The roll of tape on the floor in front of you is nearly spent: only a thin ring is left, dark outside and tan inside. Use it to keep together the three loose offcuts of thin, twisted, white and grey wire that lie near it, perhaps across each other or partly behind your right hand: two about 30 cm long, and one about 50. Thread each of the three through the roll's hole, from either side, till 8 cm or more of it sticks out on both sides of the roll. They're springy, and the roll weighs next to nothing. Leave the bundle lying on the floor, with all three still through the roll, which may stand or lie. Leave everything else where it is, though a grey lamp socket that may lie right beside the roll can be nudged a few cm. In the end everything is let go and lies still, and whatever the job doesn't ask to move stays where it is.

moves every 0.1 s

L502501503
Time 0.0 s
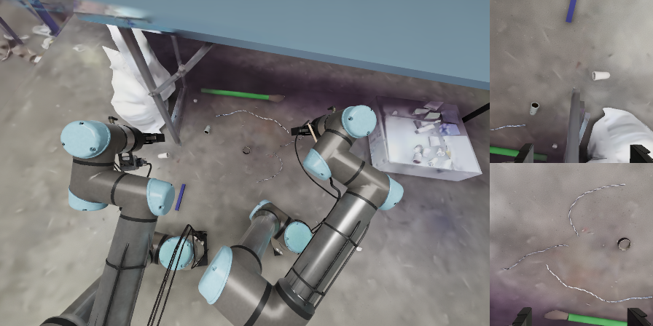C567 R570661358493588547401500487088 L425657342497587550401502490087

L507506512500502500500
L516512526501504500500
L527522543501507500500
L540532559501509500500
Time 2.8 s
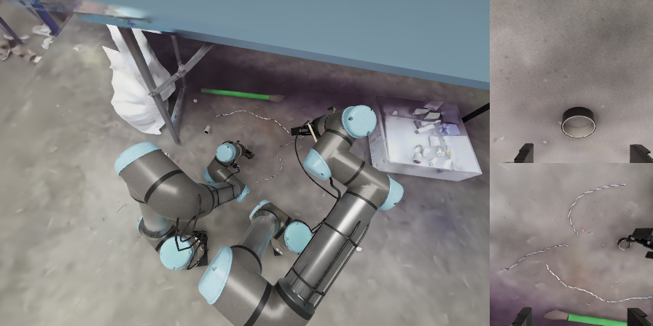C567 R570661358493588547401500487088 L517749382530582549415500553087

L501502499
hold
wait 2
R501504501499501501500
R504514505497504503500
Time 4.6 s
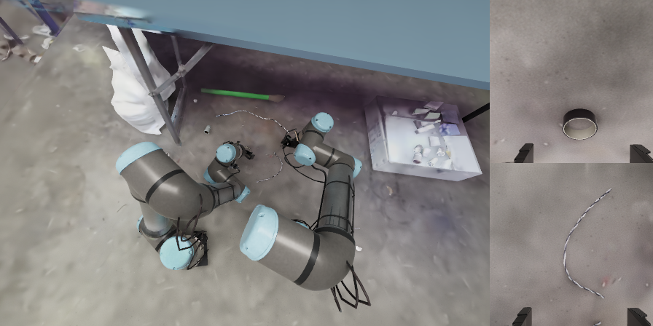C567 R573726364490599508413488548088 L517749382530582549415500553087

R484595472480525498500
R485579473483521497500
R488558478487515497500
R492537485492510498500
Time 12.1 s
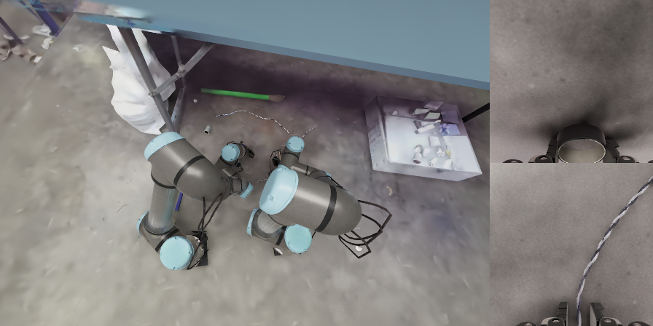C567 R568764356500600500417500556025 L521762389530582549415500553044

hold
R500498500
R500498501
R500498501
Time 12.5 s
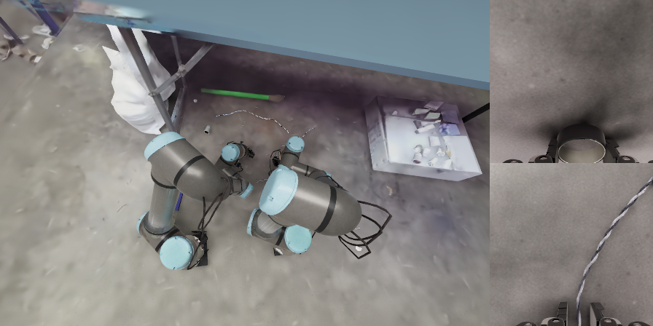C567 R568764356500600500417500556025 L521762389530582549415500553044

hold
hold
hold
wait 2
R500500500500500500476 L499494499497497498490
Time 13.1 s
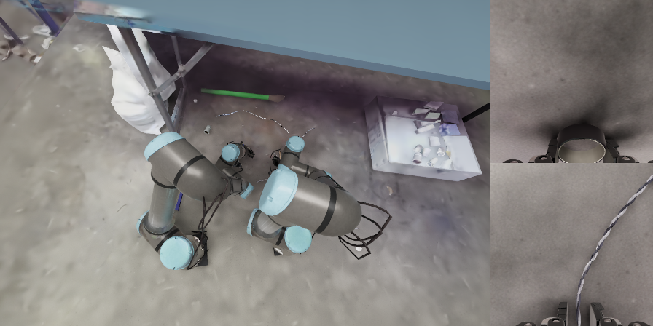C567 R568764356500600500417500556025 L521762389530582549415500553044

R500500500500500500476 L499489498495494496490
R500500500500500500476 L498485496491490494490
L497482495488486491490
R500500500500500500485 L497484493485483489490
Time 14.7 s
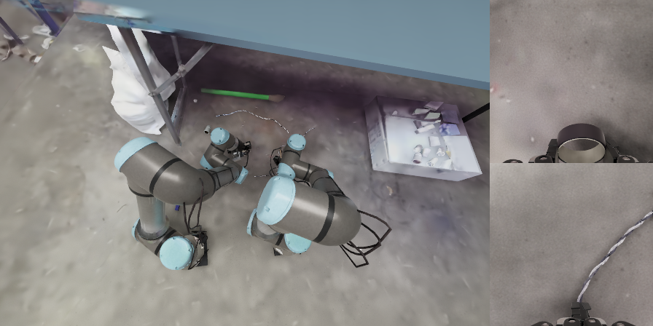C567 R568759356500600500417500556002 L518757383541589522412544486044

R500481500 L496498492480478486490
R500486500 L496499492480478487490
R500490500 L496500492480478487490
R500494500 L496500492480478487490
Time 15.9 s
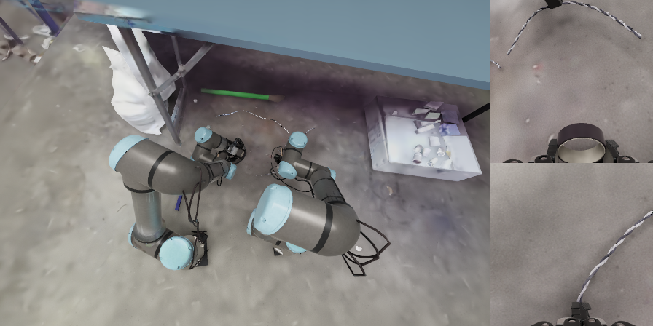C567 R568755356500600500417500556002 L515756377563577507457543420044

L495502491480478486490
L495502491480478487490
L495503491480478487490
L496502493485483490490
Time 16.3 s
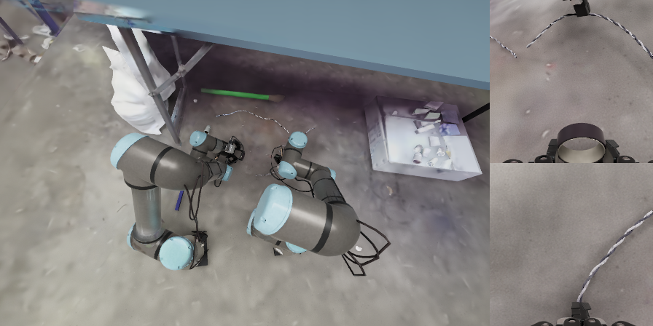C567 R568755356500600500417500556002 L514757375570571507478532408044

L496503493486485491490
L497503493487487491490
L497503493488487492490
L497503494490490493490
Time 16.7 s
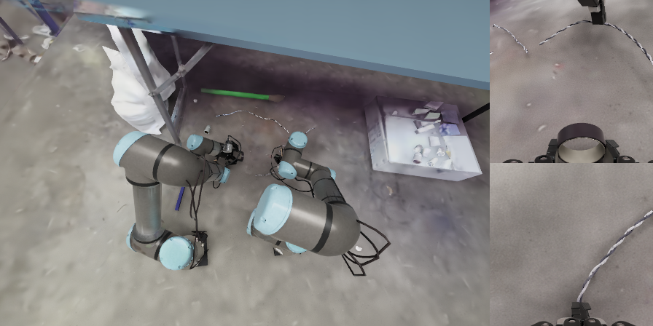C567 R568755356500600500417500556002 L513757374574567508489523403044

L497503495491490494490
L497503495492491495490
L497503496493492495490
L498503496493493495490
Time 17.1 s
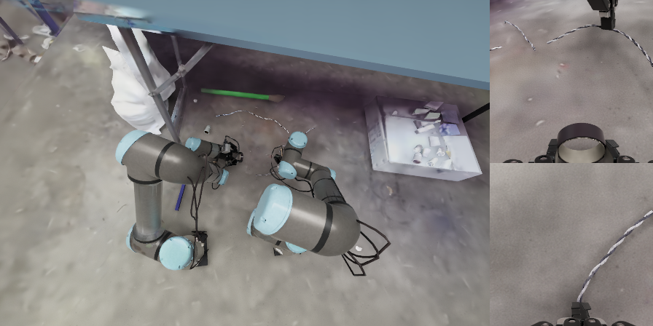C567 R568755356500600500417500556002 L512758373576564509498516401044

L498503496494493496490
L498503496494494496490
L498503497495495497490
L498502497495495497490
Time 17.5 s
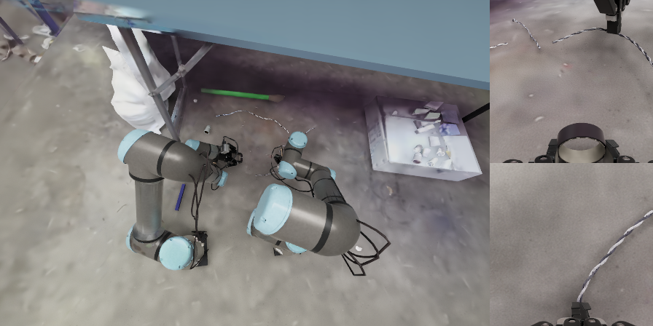C567 R568755356500600500417500556002 L512759372578562510505511401044

L498502497495495497490
L498502497495495497490
L498503496495495497490
L498503496495495497490
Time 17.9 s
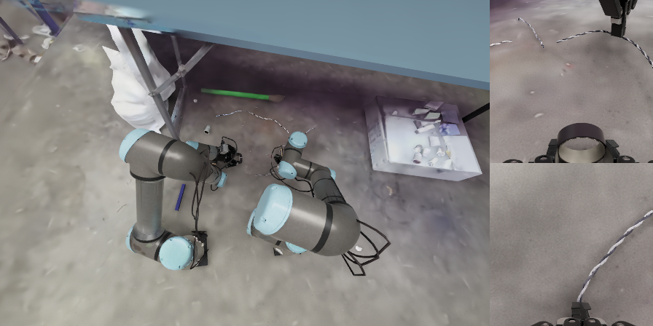C567 R568755356500600500417500556002 L511759371579560511509506401044

L498503496495494496490
L498503496495494496490
L498502497495494496490
L499502497496496497490
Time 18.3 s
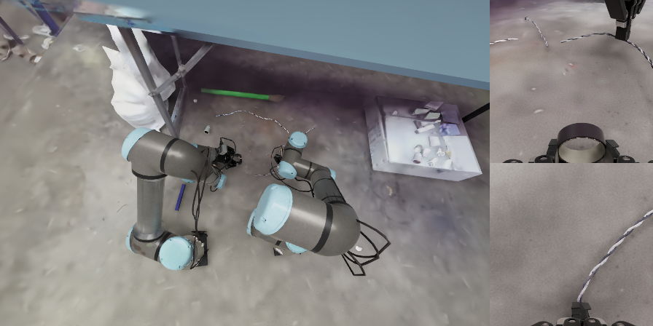C567 R568755356500600500417500556002 L511760371580558513514502401044

L499501498497497498490
hold
hold
hold
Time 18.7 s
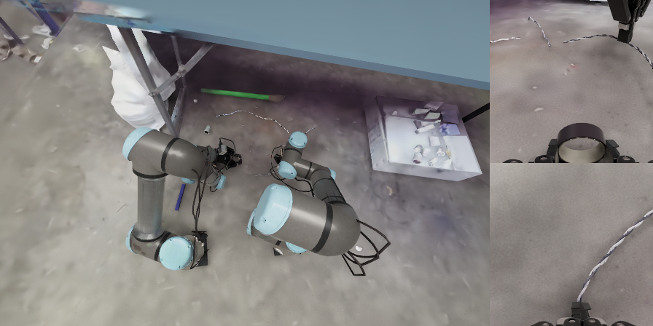C567 R568755356500600500417500556002 L511760370581557513516500401044

hold
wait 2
R499499508
R494498530500499500498
R486497558
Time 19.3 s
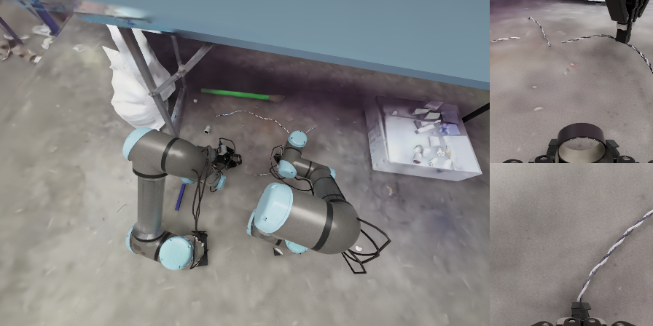C567 R568754358500600500417500556002 L511760370581557513516500401044

R476499582500497500498
R469502592
R469504581
R476505559
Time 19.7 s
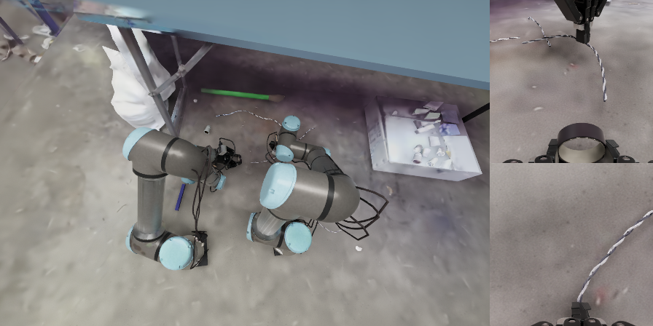C567 R562755378500600500416500554002 L511760370581557513516500401044

R484504536
R491502520
R495501510
R498500505
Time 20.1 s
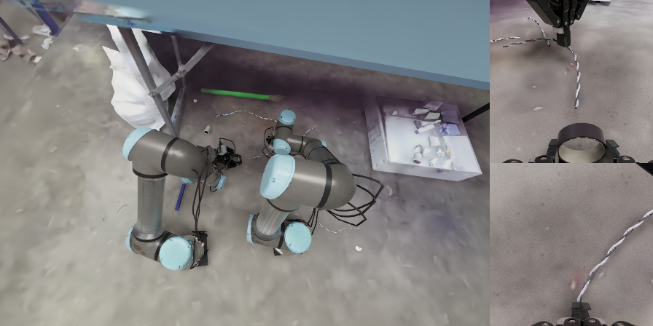C567 R559755385500600500416500554002 L511760370581557513516500401044

R499500502
hold
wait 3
R494499499500499500498
R488498498500498500498
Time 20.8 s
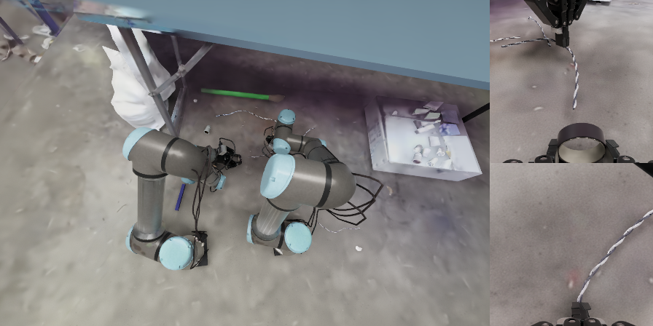C567 R559755385500600500416500554002 L511760370581557513516500401044

R483498497
R480497496500497500498
R478497496
R477498495
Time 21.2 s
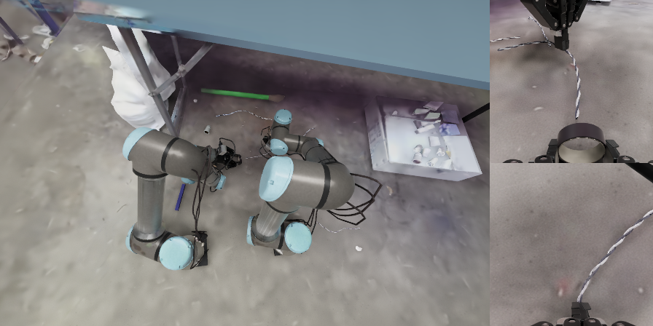C567 R554755384500600500415500552002 L511760370581557513516500401044

R476499495
R477499494
R477500493500501500498
R478501491500503500498
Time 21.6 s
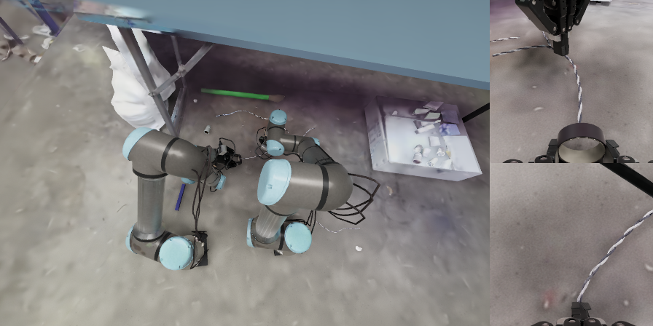C567 R549755383500600500414500552002 L511760370581557513516500401044

R478502490500504500498
R478503490500505500498
R478503489500507500498
R479503488500508500498
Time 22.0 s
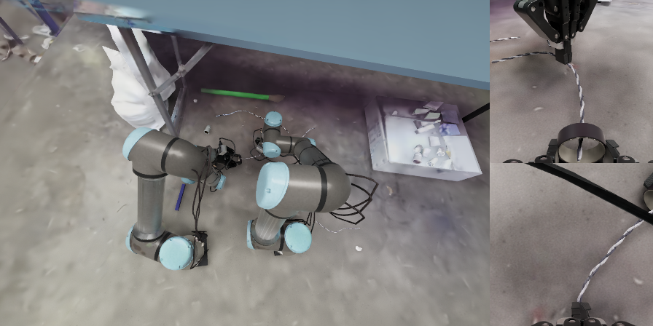C567 R544755381500600499416500555002 L511760370581557513516500401044

R479503488501510500498
R480503488501510500498
R480503487501512500498
R479503487500513500498
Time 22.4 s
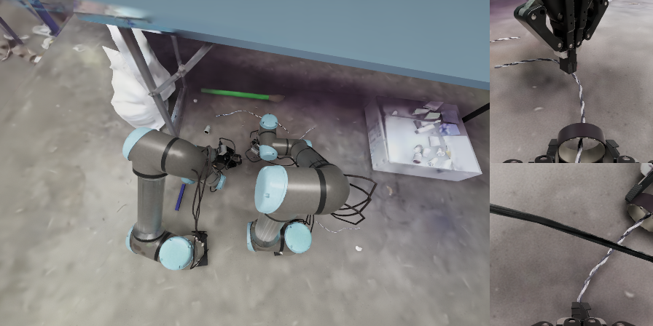C567 R538756378500600500422500562002 L511760370581557513516500401044

R479503487500514500498
R479503488500514500498
R479503488500514500498
R480503489500514500498
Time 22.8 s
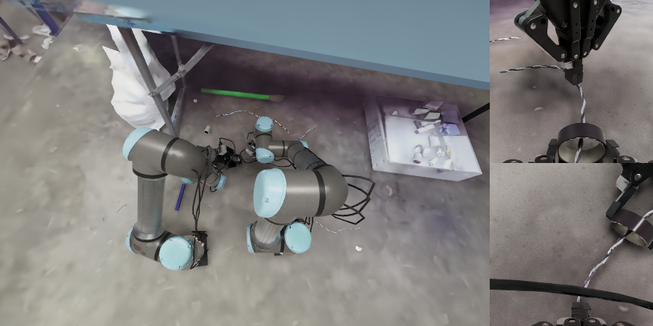C567 R533757376500600500430500571002 L511760370581557513516500401044

R481503490500514500498
R482503491500514500498
R485502492500511500498
R486502493500511500498
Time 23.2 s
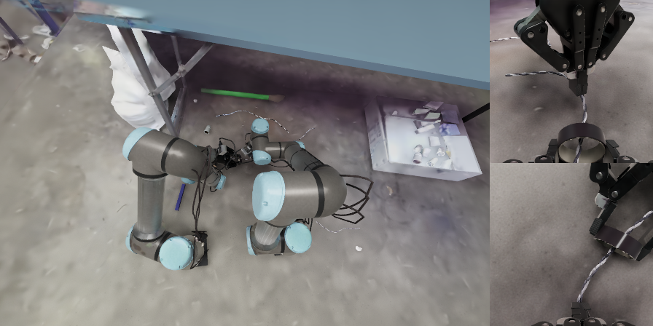C567 R529758374500600500438500579002 L511760370581557513516500401044

R487502494500510500498
R488502495500510500498
R488502495500510500498
R489503495500509500498
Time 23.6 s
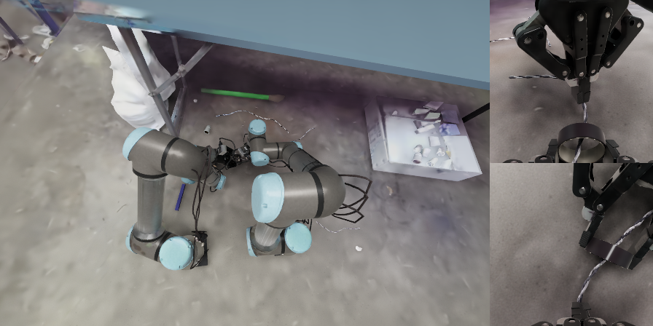C567 R526758372500600500445500583002 L511760370581557513516500401044

R490503496500508500498
R491502496500507500498
R492502497500507500498
R493502497500507500498
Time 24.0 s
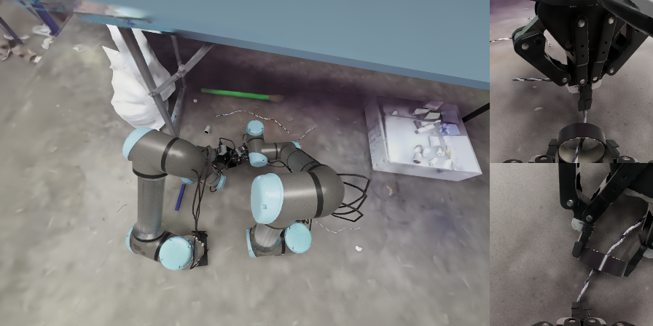C567 R523758372500600500450500587002 L511760370581557513516500401044

R493502497500506500498
R494502498500506500498
R494502498500505500498
R495501498500504500498
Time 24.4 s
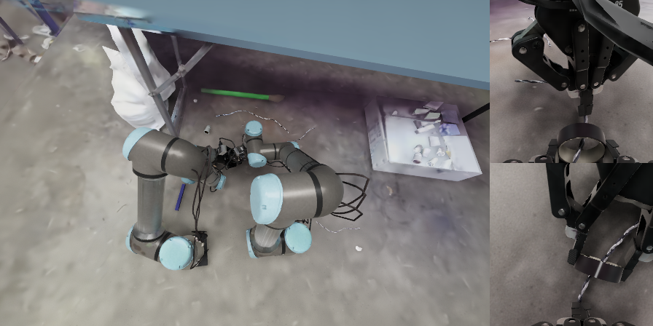C567 R522759371500600500455500589002 L511760370581557513516500401044

R495501498500504500498
R496501499500504500498
R496501499500504500498
R496501499500503500498
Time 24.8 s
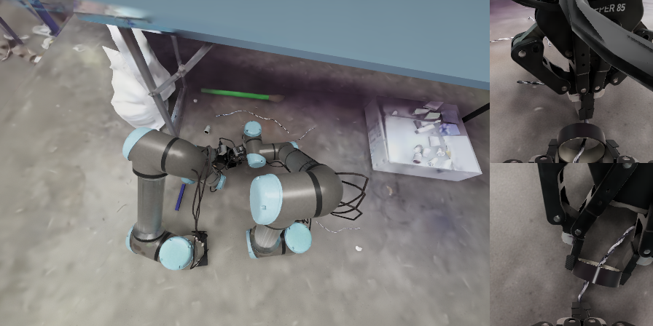C567 R521759371500600500458500591002 L511760370581557513516500401044

R496501499500503500498
R496501499500503500498
R496500499500503500498
R496500499500504500498
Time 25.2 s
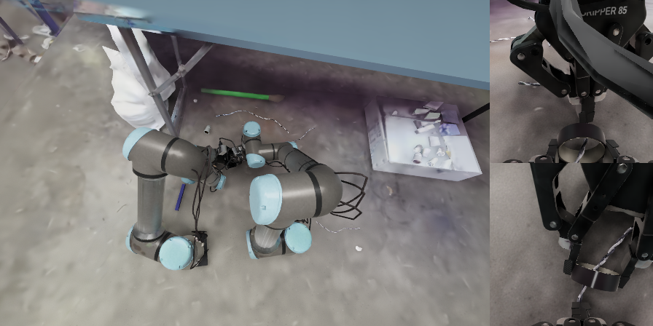C567 R520759371500600500460500592002 L511760370581557513516500401044

R496500500500504500498
R496501500500503500498
R497501500
hold
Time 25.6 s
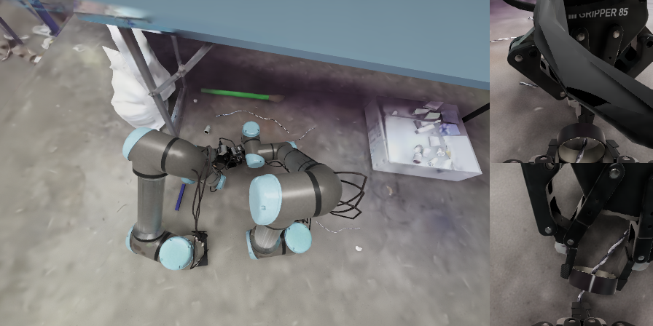C567 R519759371500600500463500593002 L511760370581557513516500401044

hold
hold
hold
hold
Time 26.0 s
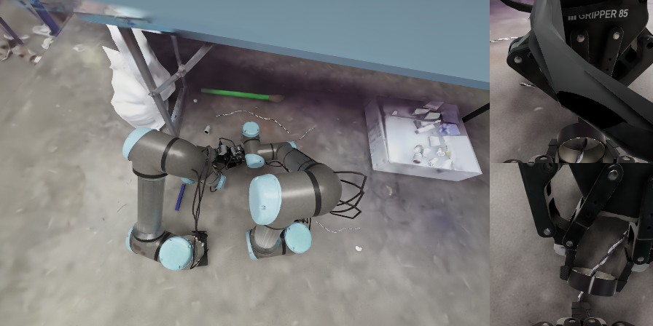C567 R519759371500600500463500593002 L511760370581557513516500401044

R500499500500500500523
R501498500500500500522
R501496500500500500522
R501495499500500500523
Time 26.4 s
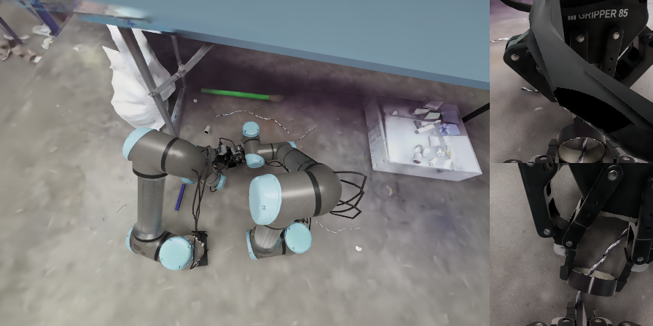C567 R519759371500600500463500593010 L511760370581557513516500401044

R501489500500500500514
R502484500
R503480501
R503482501
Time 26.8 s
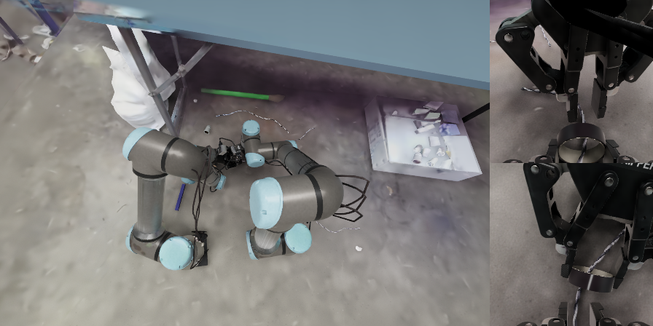C567 R519756370500600500463500593024 L511760370581557513516500401044

R503486501
R502491500
R502495500
R502497500
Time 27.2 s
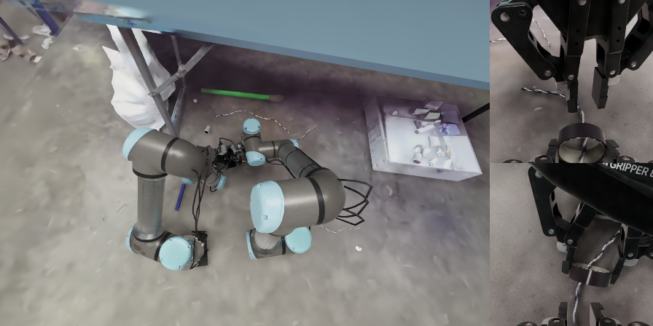C567 R519754371500600500463500593024 L511760370581557513516500401044

R501498500
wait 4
R504500505
R515500517499499500500
R533499535497497501500
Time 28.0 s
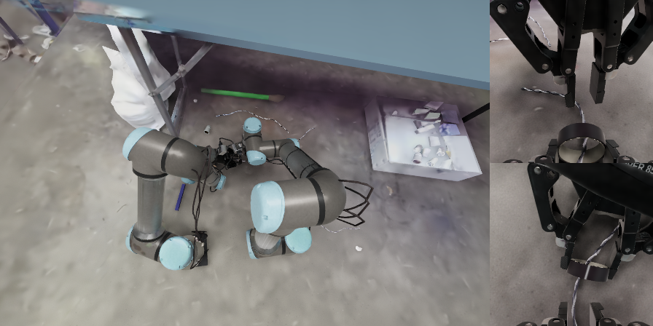C567 R521753372500600500463500593024 L511760370581557513516500401044

R556499555496495502500
R582498571495493503500
R607498582494492505500
R590499565495494504500
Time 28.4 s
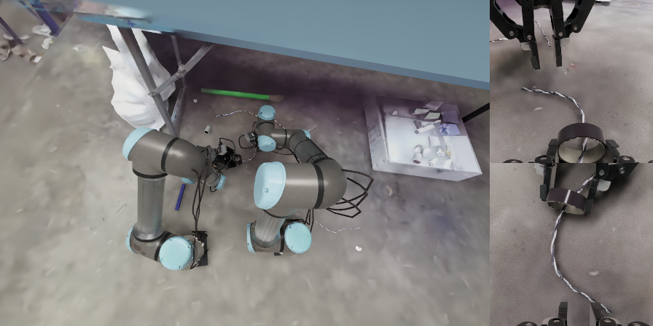C567 R538752388498600496458503591024 L511760370581557513516500401044

R606500565495493505500
R620501561496493506500
R598501546497494505500
R613502543498494507500
